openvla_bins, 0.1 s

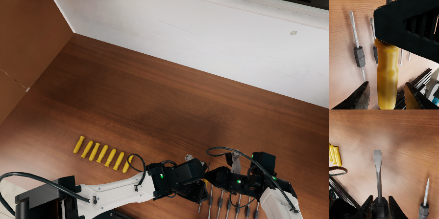R 157 239 641, -66 7 75, 66 52 54, 14. L 128 295 620, 65 53 55, 67 -5 -74, 35. Camera 771, 0 -41 -91

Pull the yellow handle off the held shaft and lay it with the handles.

128 128 128 128 128 128 1 128 128 128 128 128 128 0
